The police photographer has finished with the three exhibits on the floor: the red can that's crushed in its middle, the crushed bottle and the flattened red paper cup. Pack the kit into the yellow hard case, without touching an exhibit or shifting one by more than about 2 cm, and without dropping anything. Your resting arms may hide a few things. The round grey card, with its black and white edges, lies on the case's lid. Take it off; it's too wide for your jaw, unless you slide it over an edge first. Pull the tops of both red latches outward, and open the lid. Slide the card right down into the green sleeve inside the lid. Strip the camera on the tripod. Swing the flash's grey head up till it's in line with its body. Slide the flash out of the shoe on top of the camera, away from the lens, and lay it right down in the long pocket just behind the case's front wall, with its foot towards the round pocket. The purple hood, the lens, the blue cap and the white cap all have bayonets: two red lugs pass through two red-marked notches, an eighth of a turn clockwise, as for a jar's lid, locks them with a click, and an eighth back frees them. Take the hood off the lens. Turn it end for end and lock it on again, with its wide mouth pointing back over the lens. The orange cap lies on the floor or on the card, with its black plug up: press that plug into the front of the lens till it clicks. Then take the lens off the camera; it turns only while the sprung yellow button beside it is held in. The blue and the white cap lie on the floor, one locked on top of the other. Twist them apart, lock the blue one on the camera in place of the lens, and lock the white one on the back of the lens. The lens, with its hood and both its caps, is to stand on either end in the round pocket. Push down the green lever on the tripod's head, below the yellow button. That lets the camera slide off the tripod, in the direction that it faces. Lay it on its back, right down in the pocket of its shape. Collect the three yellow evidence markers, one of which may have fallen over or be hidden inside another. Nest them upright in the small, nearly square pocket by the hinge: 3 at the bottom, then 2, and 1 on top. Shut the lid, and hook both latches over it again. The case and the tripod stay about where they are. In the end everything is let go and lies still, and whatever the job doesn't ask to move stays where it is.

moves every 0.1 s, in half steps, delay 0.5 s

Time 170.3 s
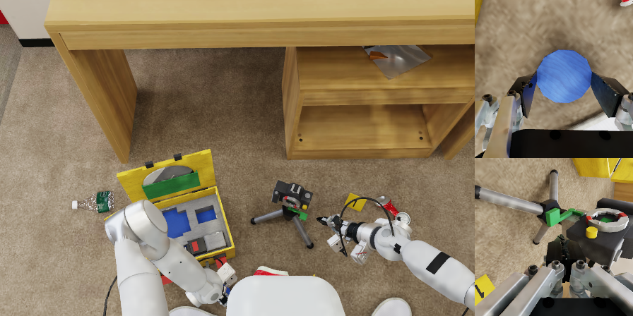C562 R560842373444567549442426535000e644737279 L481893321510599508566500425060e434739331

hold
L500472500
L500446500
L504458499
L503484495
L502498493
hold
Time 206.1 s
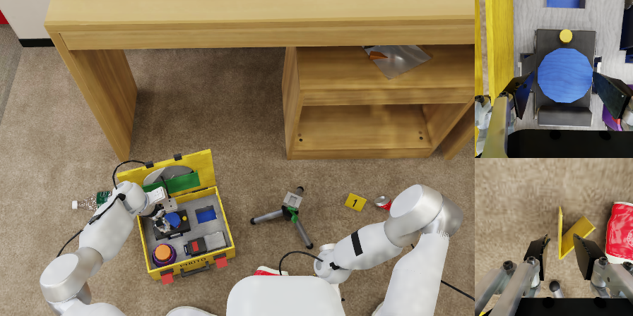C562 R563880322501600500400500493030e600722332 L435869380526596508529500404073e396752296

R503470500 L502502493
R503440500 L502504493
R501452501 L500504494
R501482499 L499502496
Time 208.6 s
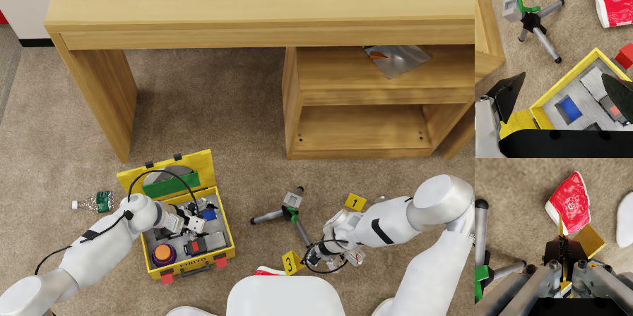C562 R543849340458590489453468418003e604699329 L481828364564575518459553426088e384742282

R440458574511438530498e450562525 L500496506
R440460577511438530498e445580522 L501496504
R460478554509466519498 L501496504
R480496529505492506498 L500496506
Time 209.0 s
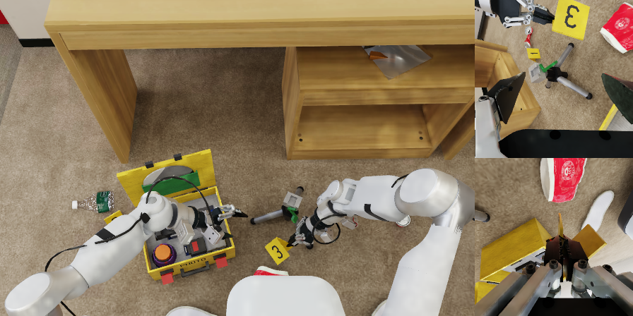C562 R529837352446579469509469405003e595703334 L501817357577564509446572456088e386745285

L501496504
L500498503
hold
hold
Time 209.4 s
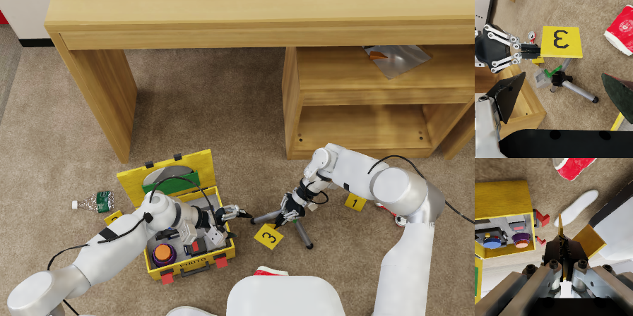C562 R520830363447572456543478413003e588711337 L501817357576564510446571456088e386746285

hold
L517512504499502499500
L531524505
L534528502
L526526499
L517522498
L516518497
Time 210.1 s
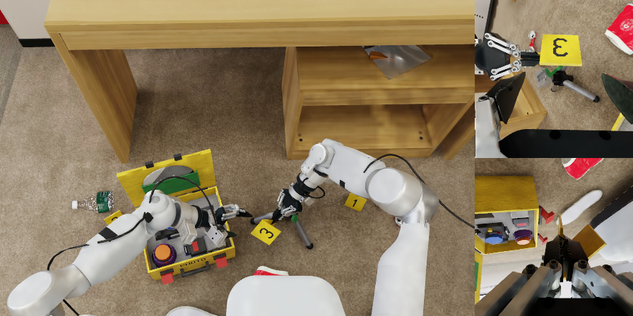C562 R520830363447572455543478413003e587713337 L502817358577564510446572456088e387747286

L513516497
L513514497497500500500
L511514498
L511516498
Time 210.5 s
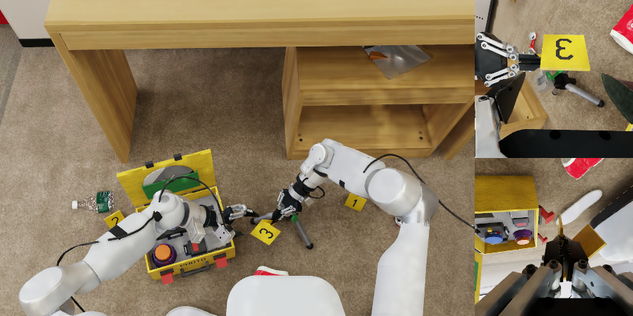C562 R520830363447572455543478413003e587713337 L508821359577563509446572457088e391750289

L513516497
L509512495
L503508495499500499460
L500506497499500499460
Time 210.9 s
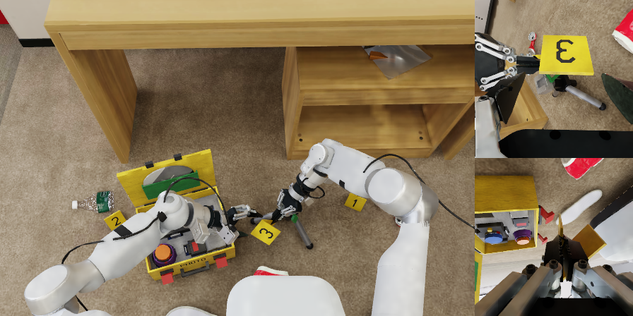C562 R520830363447572455543478413003e587713337 L510823360577563509446572456088e392752291

L499506496499500501465e498494504
L503500497499500501479e498492504
L503500497500500500479
L503502497499500499479
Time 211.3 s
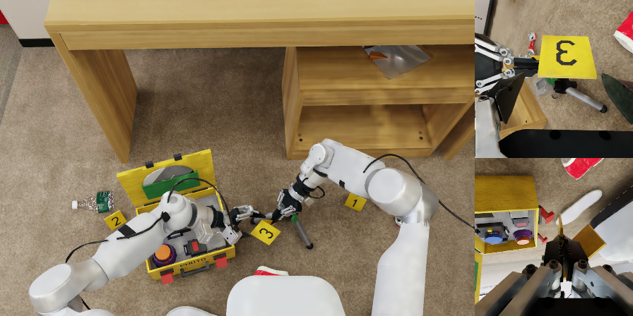C562 R521830363447572455543478413003e587713337 L512825360577563509447572456073e393753291

L502502496
L501500499
hold
hold
